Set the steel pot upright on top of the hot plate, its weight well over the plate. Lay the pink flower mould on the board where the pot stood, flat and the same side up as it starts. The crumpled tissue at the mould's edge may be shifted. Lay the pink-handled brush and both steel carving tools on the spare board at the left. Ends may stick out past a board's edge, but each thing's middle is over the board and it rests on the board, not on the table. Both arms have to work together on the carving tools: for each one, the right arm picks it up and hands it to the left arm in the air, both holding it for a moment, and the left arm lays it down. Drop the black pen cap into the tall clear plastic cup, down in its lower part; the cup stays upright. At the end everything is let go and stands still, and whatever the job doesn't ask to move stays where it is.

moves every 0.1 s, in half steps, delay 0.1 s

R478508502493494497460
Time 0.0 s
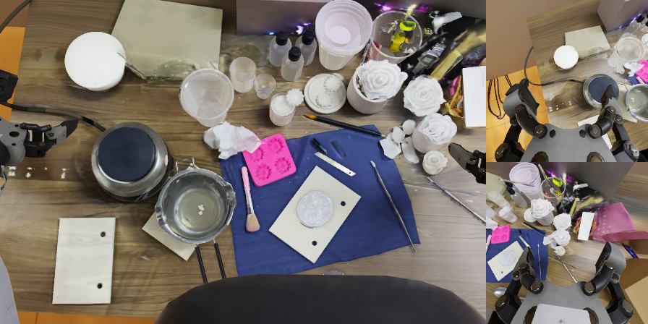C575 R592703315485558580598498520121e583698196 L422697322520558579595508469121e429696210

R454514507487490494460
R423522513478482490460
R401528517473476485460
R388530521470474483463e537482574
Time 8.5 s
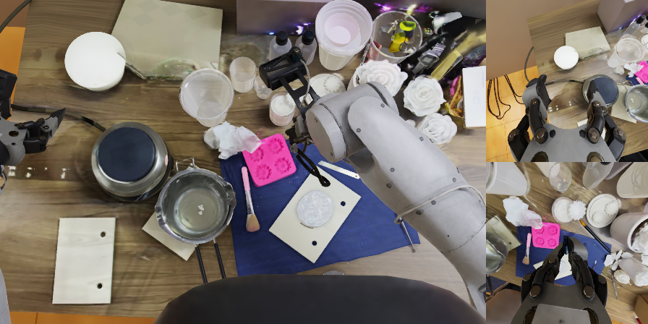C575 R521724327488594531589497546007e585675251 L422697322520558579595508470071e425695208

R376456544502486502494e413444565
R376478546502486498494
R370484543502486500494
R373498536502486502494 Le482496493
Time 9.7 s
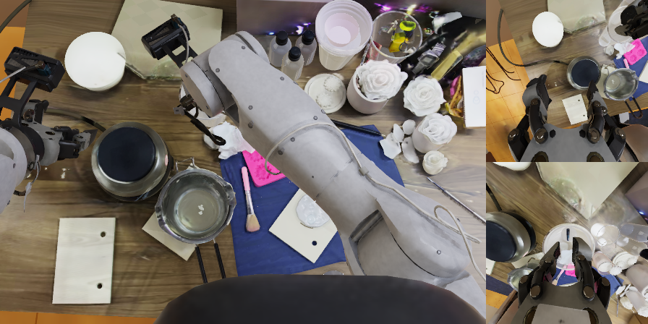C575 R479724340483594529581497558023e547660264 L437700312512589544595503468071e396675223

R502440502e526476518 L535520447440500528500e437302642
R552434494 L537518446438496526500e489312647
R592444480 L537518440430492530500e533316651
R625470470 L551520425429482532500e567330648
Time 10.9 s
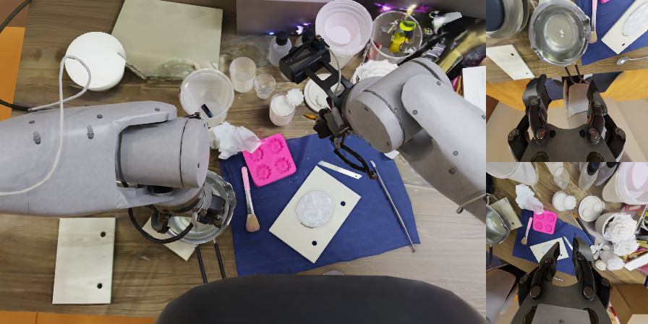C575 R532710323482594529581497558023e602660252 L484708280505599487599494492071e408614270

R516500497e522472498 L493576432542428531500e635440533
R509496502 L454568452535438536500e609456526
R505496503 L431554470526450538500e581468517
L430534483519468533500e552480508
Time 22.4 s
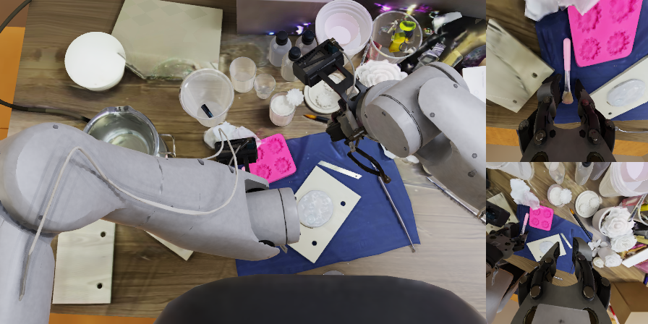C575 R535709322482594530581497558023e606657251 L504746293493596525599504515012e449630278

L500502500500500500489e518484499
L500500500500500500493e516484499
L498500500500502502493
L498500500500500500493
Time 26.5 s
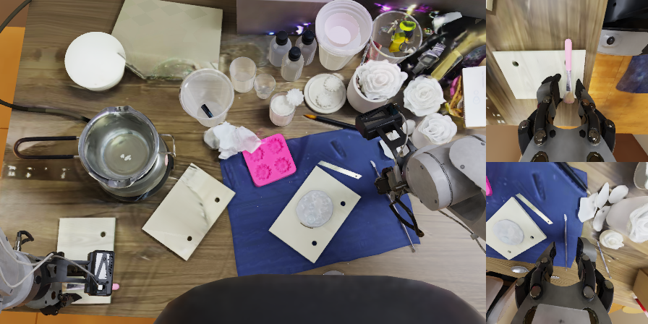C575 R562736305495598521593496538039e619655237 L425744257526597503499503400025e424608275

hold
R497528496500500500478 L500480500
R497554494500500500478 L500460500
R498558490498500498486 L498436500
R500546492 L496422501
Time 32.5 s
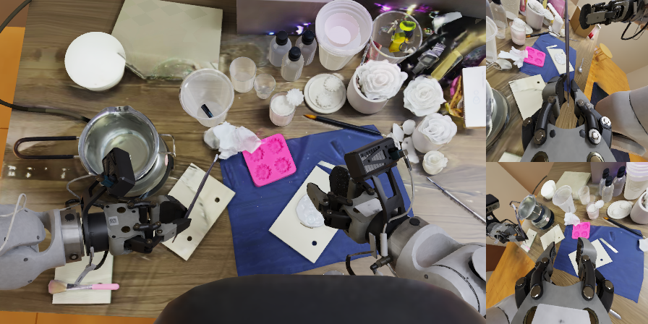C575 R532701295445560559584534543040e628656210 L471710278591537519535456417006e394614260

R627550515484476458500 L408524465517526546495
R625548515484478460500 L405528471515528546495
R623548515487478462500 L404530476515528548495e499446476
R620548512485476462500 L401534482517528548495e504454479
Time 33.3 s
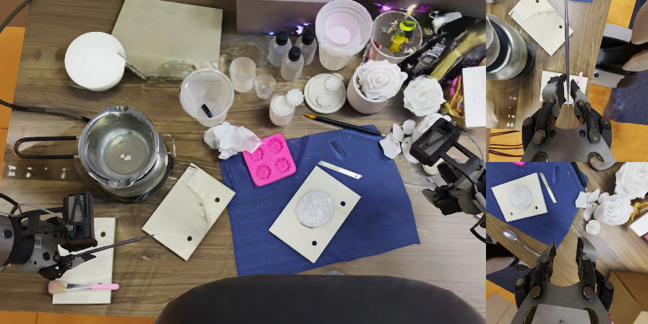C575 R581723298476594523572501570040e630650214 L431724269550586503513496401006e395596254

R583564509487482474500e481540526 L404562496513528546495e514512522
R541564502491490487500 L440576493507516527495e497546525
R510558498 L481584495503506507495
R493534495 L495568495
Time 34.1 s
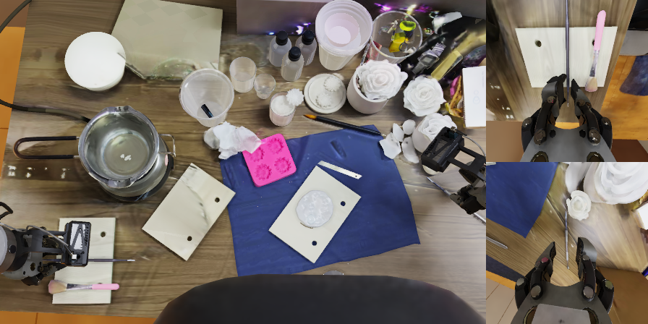C575 R592737299486598516566497575040e627657218 L418744268531595503500504400013e397607261

R496500499
hold
hold
hold
R500528498500500500477 L500480500
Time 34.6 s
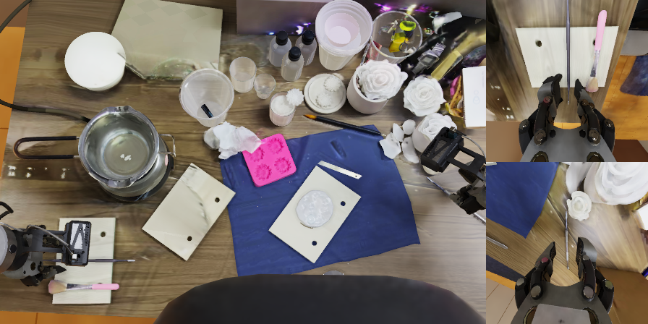C575 R591737299486598516566497575040e626658218 L418744268531595503499504400022e397606260

R498554498500498500477 L500460500
R497558494498498500486 L500438502
R497546496 L500424502
R500526498 L499434504
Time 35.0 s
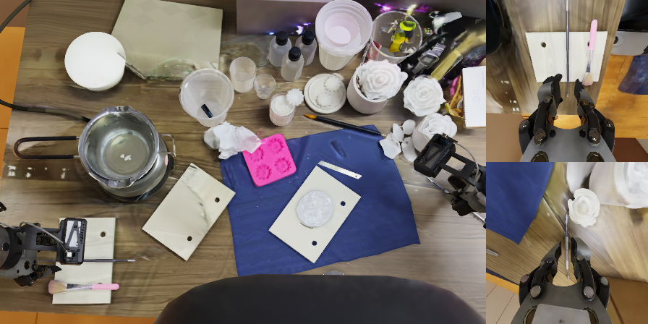C575 R591745299486598516565497576018e625660219 L418735268531595503500503400022e398600258

R500512498 L499448504
R500504500500500500482 L500472500
R500504500500500498482 L500490500e494492489
R502502500500500498492 Le493500493
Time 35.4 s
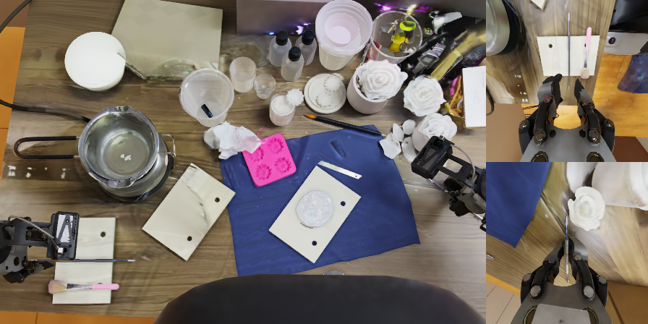C575 R591747299486598516565497576007e624661219 L418727268531595504499504400022e399591254

hold
hold
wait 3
R501476496
R503450493
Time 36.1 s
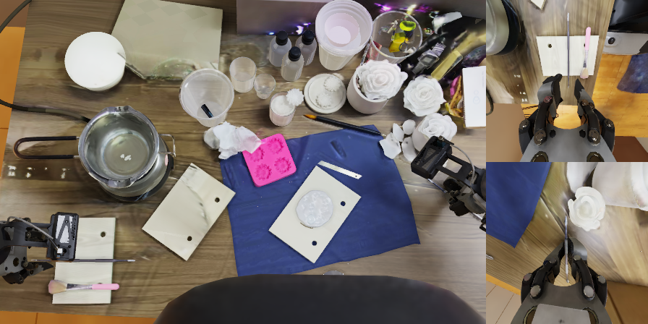C575 R590747298486598515565497576005e625660218 L418727268531595504500504400022e398591254

R491412496503504504496
R482386499505508507496
R446394504512512518496 L520494500496494491510
R416412510517518527496 L541486502494488481510
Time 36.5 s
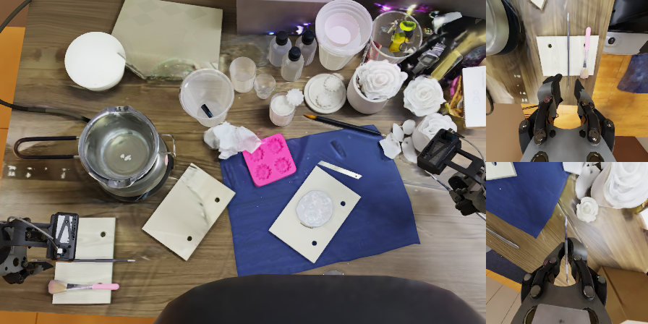C575 R584728298480596520569500572005e628654215 L419726267533594502501502400025e397592253

R392434508519522533496 L569474509492480469506
R385448508517524535496 L587468510488474459500
R381454504515522536496e495520487 L594464515487472454500
R379454507517522535496e490532490 L596466514487472452500
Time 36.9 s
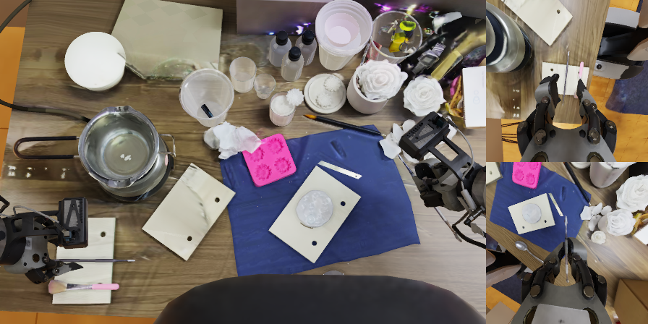C575 R565717300464586535579509561005e629653212 L433721269554584502515493401031e394594251

R373454506517522537496 L597468518487472454500
R372456502515522538496 L596468521485472454500
R371454504516522540496 L595470527485472452500e469566496
R369452505516522540496 L593472529485472452500e474574501
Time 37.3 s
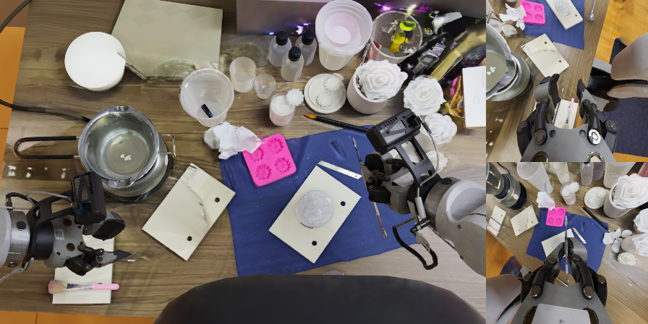C575 R541707303452569553585523547005e626661211 L453714272578561509530475408031e388603250

R369452505516522540496 L595474537485470452500
R366452501516520540496e421604501 L591478540483472452500
R372454502516520540496e404606496 L587480540483474454500
R374454502514522540496 L583484539486474458500e520580531
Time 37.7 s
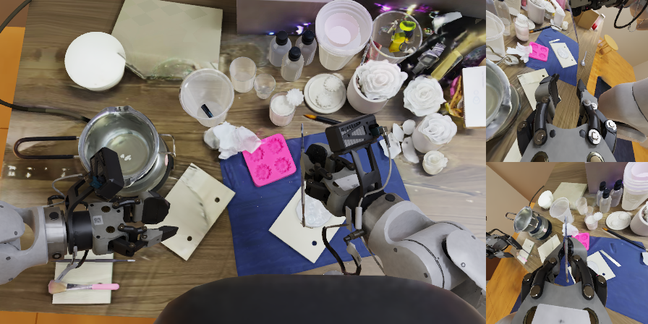C575 R515697305447544572583542536005e612680213 L474708282593529524536451420031e388619254

R402468500510516531496 L564490528490482467500e516566519
R424476496506510521496 L546492520491486475500
R465490500502506510496 L525498512496492489500
R485496499 L510502500
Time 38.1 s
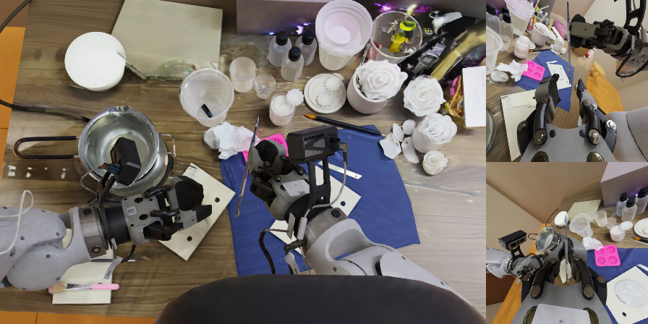C575 R501692305448532579579553531005e599691212 L484706286593514532534441427031e391629258

hold
hold
hold
L528502507500500500491
L553502512500500500491
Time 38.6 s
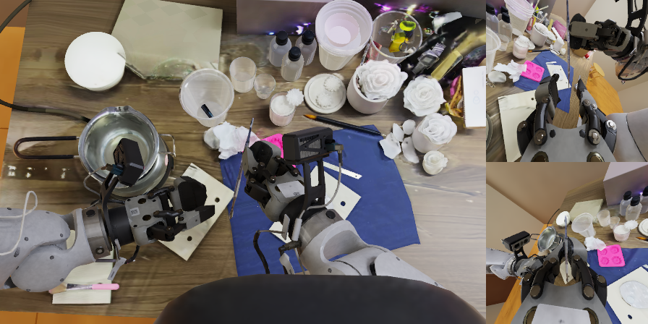C575 R500692305448532579579553531005e597691212 L486706287593514534535441428029e393630260

L557502512500502498494
L547504509
L525504505500502500477
L510500500500502500477e497506496
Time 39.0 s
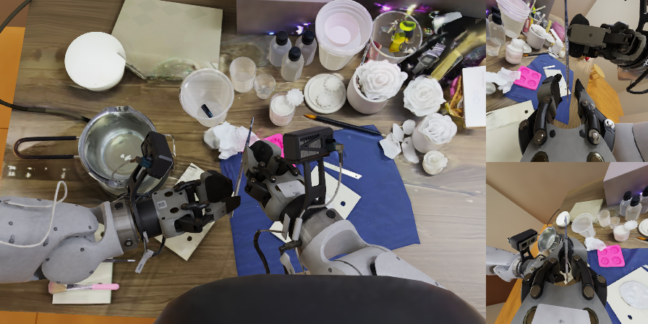C575 R500692305448532579579553531005e597691212 L495706289594513533534440427012e397632263

L500502500500500500489e493504493
hold
hold
hold
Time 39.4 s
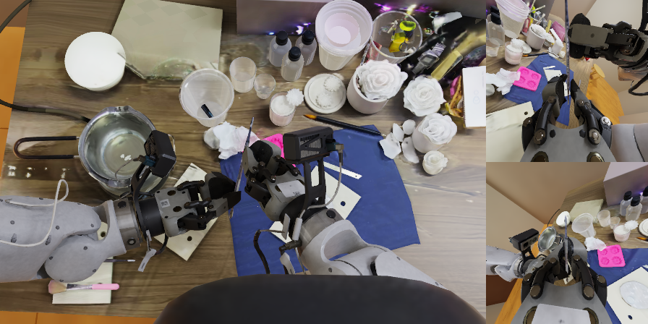C575 R500692305447532579579554531005e597691212 L495707289593514533534440427006e397633263

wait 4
R500500500500500500528
R502498498500500500528
R516492477500500500521
R532484455 L499500504
R541512460486494482540 L475498497500500502496
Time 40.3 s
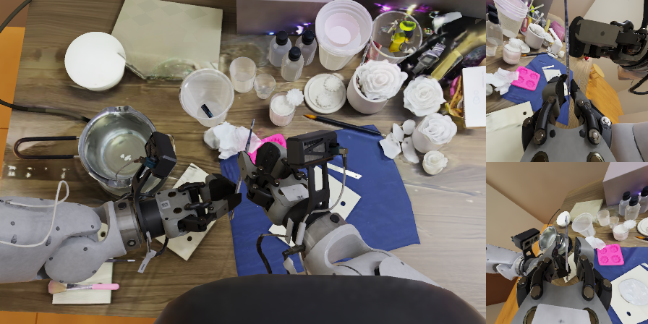C575 R502690302448531579579554531031e599690212 L495707289594513532534440427006e396633263

R546542473471490465540 L453496487
R534554508467488455540 L419504473503506516496
R516560530467484453536e483480605 L399510460508514529496
R511564545468484451524e462480613 L395516461513520538496e430448420
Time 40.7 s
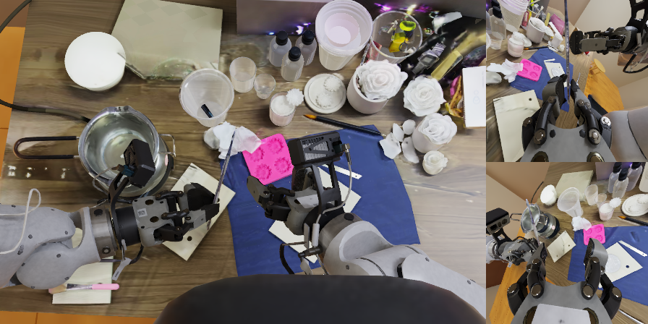C575 R509701299454561565588538527082e605684220 L484707284594520528534444425006e390628257

R507564546467486453511 L403524461516524544496e437456414
R505566546467488453500 L407524469517524546496
R507568548467488453500 L409522472517526546496
R506576544467486455500 L407524483517526546496
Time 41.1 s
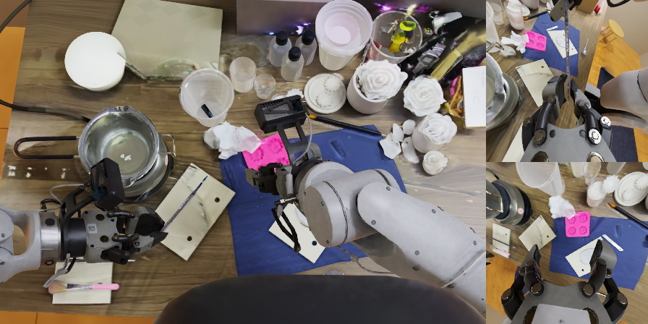C575 R511717307475588541595514529099e596678241 L464713274587548513533464413006e379619241

R506584542467486455500 L405526492517526546496e473490432
R501576524481492473500 L402530500517526548496e477498443
R494560511494498491500 L403530512517526546496
R497536496e493496505 L402534519517528546496
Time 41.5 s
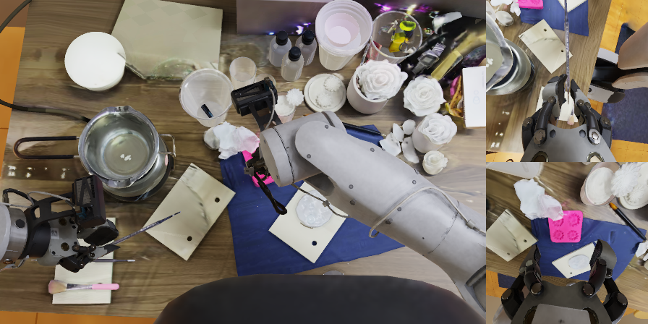C575 R512733314494597524594497535099e583673255 L444720272567574504523484404006e374616231

R499514494e502486510 L397538526517526546496e502492502
L399550525515526546496e507496517
R503498504 L401560527514524544496
L439576514507516527496
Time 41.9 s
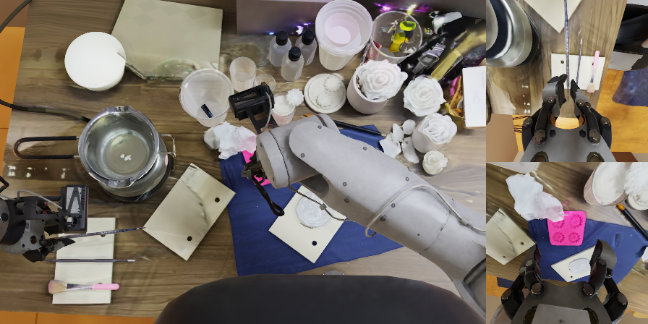C575 R511736314495597523593497536099e582672256 L423729276539592503505501400006e375614233

Re506484509 L476584503502506510496
Re506482511 L492568491
R505498503 L494546491
L500520498500500502518
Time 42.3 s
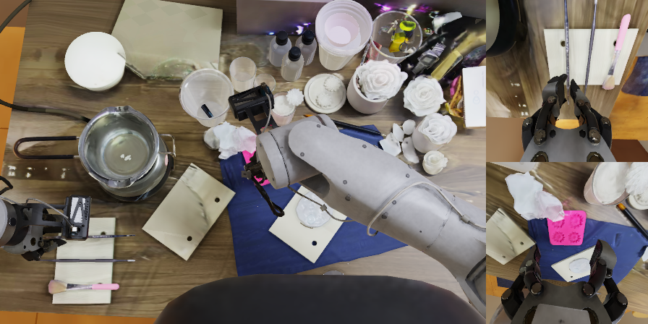C575 R511736313495597523593497536099e583670257 L418743277531595504500504400006e379617243

L500506502500500502518
L500500502500500500513
Le497506494
hold
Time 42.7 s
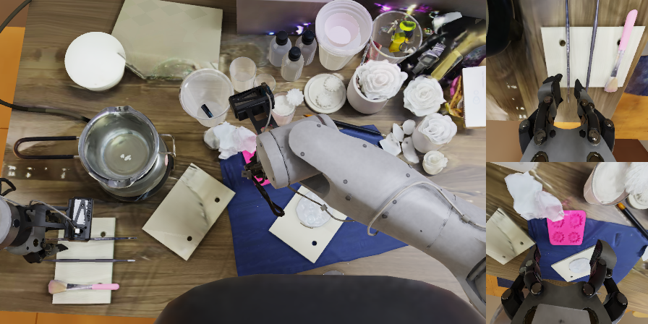C575 R511736313495597522593497536099e583670257 L418744277531595503500504400021e380618244

hold
hold
hold
R500528498500500500495 L498480502
R498556498500500500495 L498458500
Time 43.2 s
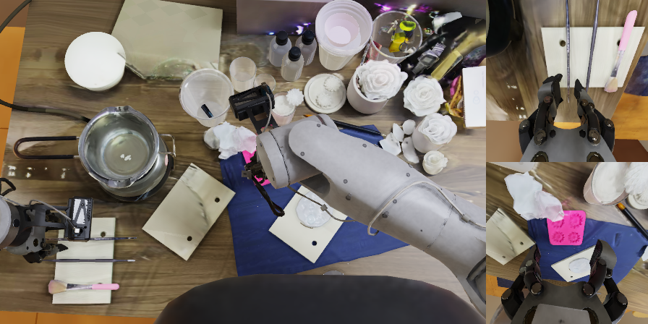C575 R511737314495597523593497535098e583670257 L417744277531595503500503400021e379618242

R499560492 L492426500
R496548491 L481408497
R495526497 L468406502
R497512496 L458410504e462596342
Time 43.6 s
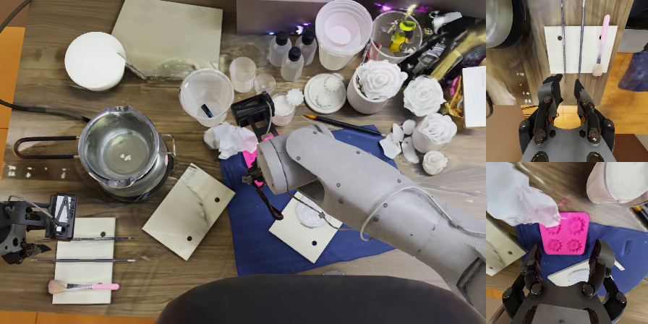C575 R512747313495597522594497535095e581673255 L412727275529596501499501400021e373618226

R496504499500498500460 L478442510507498497500e481574398
R495502497500498500460 L470458504506496499500e492530434
R498502498500500500460 L462472493e496502460
R498502498500500500460 L466476490e499482474
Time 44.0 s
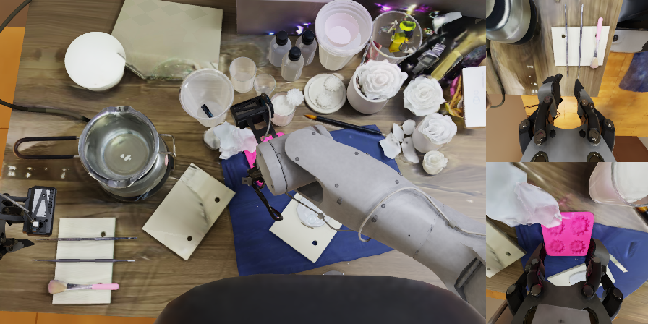C575 R511747313495597523593497535079e581674255 L411720277532595504500505400021e370625213

R498502498500498500460 L474480491
R498502498500500500460 L486488490
L494496491
L499500494
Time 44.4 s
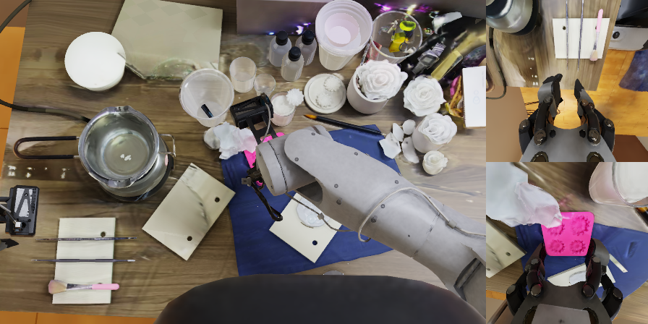C575 R511747313495597523593496536079e581674255 L407717276531595505501505400021e369623210

hold
hold
hold
hold
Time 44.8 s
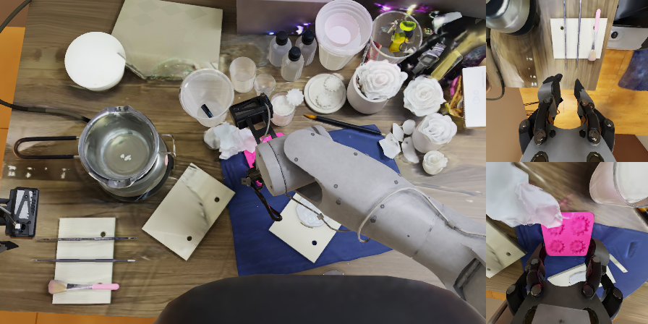C575 R511747313495597523593496535079e581674254 L407717275531595504501505400021e369622210

hold
R511486484
R521474470
R541450449500498500490
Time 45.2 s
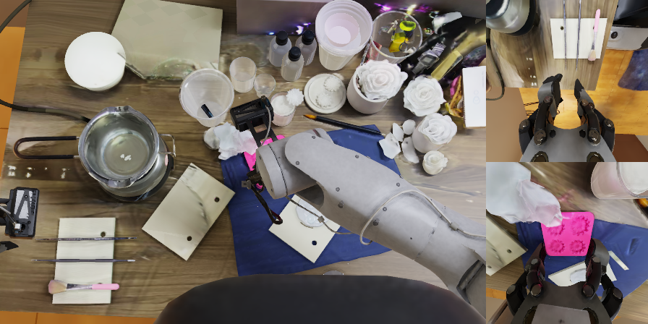C575 R512745310495597522594497535079e585673253 L407717275531595504501504400021e369622210

R557434434
R521442441502474500490
R480456451502450500490
R451474467502442500490
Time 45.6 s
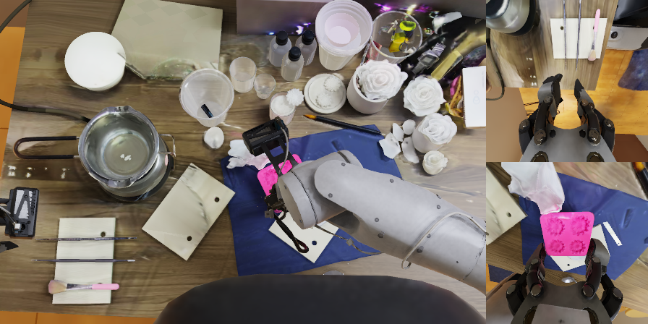C575 R516736298492598521588497547079e594670251 L407717275531595504501504400021e370622210

R441488479502440500490
R433494480500442500490e468474537
R432494482500442502490e463470540
R435492488504440499490
